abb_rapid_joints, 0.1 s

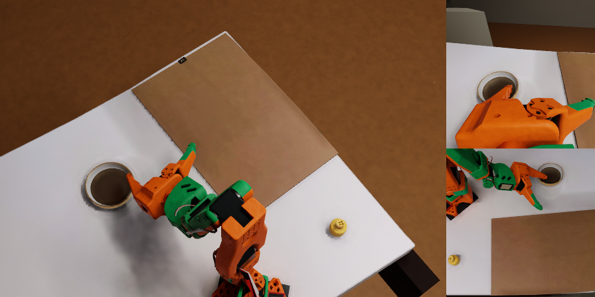R joints -57 0 71 -43 -89, 136 200 38, 48 74 -47, 83 -56 -3, 94. Camera -204 3 859, 44 9 -89, 21 -98 0
MoveAbsJ [-57.0,0.3,71.4,-43.2,-89.0], vmax, fine, tool0;
g_MoveTo 93.6;

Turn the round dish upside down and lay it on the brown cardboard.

MoveAbsJ [-63.0,7.2,68.2,-50.7,-89.3], vmax, fine, tool0;
g_MoveTo 94.3;
